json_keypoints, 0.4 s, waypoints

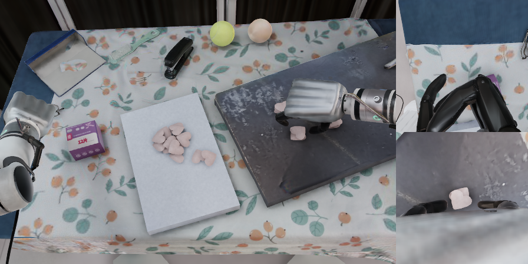R 433 -135 57, -8 10 -99, 28 96 8, 44, tips -14 92 126, -24 130 141, -27 82 85, -45 82 84, -55 84 62. L 371 417 105, -13 11 -99, 99 -2 -13, 52, tips 31 87 124, 48 130 135, 39 81 78, 58 80 75, 65 81 53. Camera 21 16 740, 50 8 -86, 4 -100 -7
{"right": {"points": [442.9, -147.1, 175.8, 424.1, -165.4, 54.4, 441.9, -103.8, 59.4], "thumb": [-13.9, 92.3, 126.0], "index": [-24.3, 129.7, 140.6], "middle": [-26.6, 81.6, 85.1], "ring": [-45.2, 82.2, 84.1], "little": [-55.0, 83.7, 61.5]}, "left": {"points": [386.3, 403.6, 223.1, 406.2, 416.3, 100.1, 334.9, 417.7, 109.8], "thumb": [31.3, 86.9, 124.2], "index": [48.2, 130.1, 134.7], "middle": [38.9, 81.2, 77.9], "ring": [58.3, 79.9, 75.3], "little": [64.7, 80.9, 52.5]}}

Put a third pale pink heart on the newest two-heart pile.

{"right": {"points": [429.5, -100.8, 198.2, 418.9, -119.8, 74.8, 432.8, -50.0, 83.7], "thumb": [-13.9, 92.6, 125.6], "index": [-24.3, 129.2, 140.5], "middle": [-26.6, 81.6, 85.0], "little": [-55.0, 83.6, 61.6]}, "left": {"points": [386.2, 403.8, 223.1, 407.9, 416.4, 99.9, 333.1, 418.1, 110.0], "thumb": [31.3, 87.1, 124.0], "index": [48.2, 129.9, 134.7]}}
